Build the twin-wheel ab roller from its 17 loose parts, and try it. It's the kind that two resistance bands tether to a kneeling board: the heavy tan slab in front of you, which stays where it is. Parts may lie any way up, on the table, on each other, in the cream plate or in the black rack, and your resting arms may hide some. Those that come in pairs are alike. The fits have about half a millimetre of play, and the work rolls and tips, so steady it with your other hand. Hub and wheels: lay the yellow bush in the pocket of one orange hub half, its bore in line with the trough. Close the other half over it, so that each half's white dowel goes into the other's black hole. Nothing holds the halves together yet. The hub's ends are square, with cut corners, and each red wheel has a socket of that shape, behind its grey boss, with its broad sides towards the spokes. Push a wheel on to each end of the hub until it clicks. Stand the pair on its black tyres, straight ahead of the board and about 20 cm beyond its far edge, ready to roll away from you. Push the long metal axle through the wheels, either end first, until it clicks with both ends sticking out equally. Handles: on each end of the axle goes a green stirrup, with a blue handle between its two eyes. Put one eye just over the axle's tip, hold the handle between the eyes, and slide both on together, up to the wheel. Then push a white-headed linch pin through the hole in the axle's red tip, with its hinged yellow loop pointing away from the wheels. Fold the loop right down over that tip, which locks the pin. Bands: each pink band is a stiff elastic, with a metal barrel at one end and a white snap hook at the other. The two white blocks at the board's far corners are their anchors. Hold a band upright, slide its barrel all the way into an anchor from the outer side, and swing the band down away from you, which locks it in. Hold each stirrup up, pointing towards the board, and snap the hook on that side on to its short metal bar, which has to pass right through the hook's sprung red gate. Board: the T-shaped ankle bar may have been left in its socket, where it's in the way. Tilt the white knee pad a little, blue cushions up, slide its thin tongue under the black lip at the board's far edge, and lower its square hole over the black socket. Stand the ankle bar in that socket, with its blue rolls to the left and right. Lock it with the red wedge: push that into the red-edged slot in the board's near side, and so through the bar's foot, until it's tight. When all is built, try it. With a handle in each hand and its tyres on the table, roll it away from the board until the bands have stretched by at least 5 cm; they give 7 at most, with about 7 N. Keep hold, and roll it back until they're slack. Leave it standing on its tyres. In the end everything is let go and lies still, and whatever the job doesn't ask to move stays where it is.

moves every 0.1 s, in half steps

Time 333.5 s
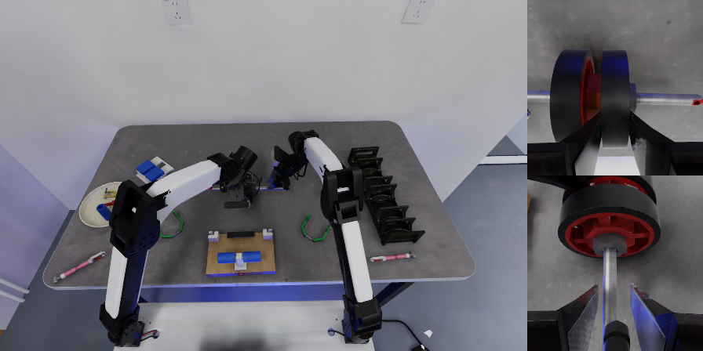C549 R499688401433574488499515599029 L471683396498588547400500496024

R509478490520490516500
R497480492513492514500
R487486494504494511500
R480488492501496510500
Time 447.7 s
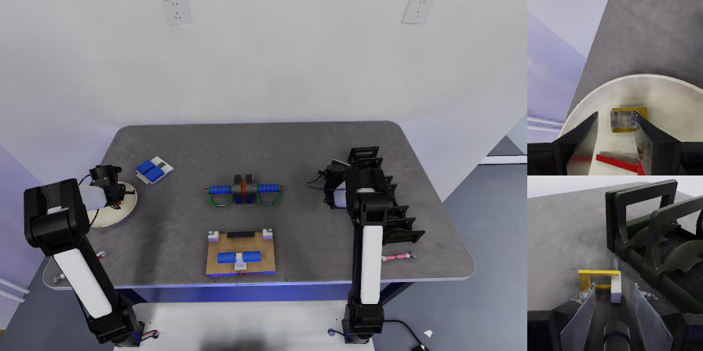C549 R579701428545537581587502451034 L349698398443563552582549529031

R499504498498500501466 L498496507505500502469
R499504498498500501466 L498498507505500502469
R499504498498500501481 L498498505503500501484
R499504498498500501492
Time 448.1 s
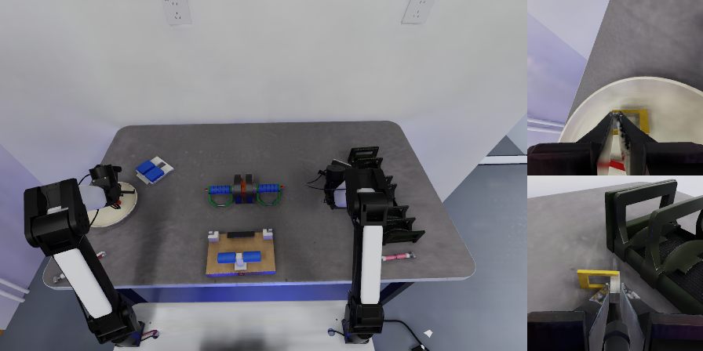C549 R579701428545537581587502451008 L349698399443563553582550530004

R499504498498500501492
R499504498498500501492 L499500504
R499504498 L499500504
R499504498
R499504498
R499504498 L499500504
hold
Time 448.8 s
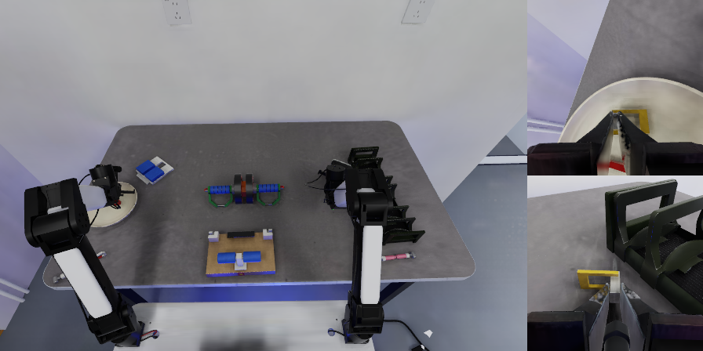C549 R579701428545537581587502451008 L349698399443563553582550529004

hold
hold
hold
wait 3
R499488498 L502486499
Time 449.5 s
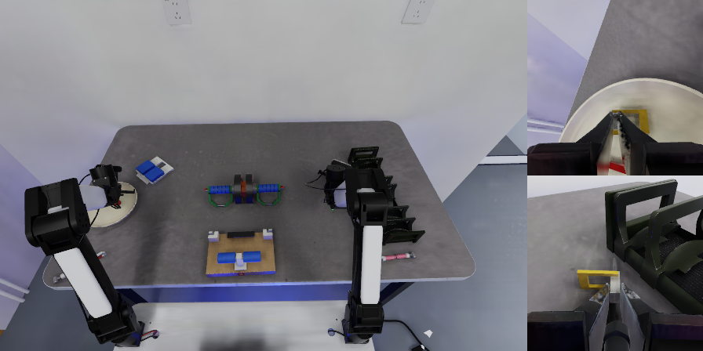C549 R579701427545538581587501451008 L349698399443562553581550530004

R499474498 L501472497
R492464496496494493492 L511456488492504503497
R487454500494490487492 L519444481485508505497
R479454501491482480492 L532454470472514505497
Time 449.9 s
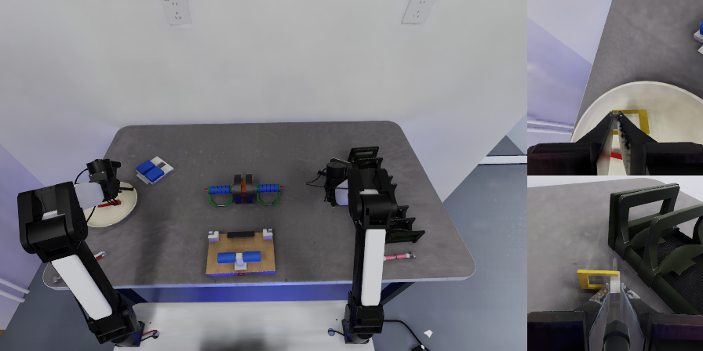C549 R577698425543543580589494455008 L351690397444564552582552524004

R474462498486478473492 L536468458465518508497
R472470497484476472492 L540480450460520507497
R472470497483476470492 L540482450459520510497
R472468499484474472492 L541482452459520510497
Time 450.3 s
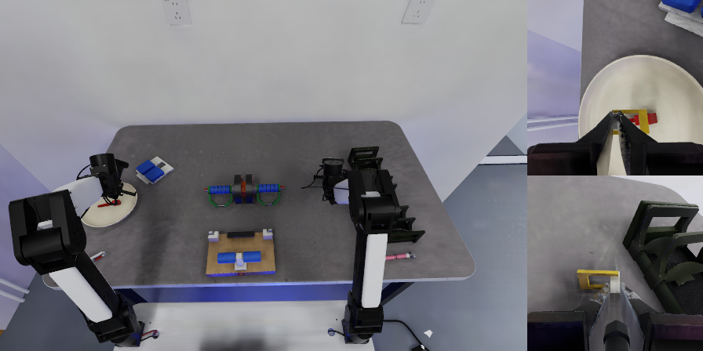C549 R572695423538548579592473472008 L359686389447573543581558500004

R472470499484474472492 L539484453459520510497
R474470498486474471492 L538486451461520509497
R472470497486474471492 L539488448461520509497
R472468497486472471492 L540490450461520509497
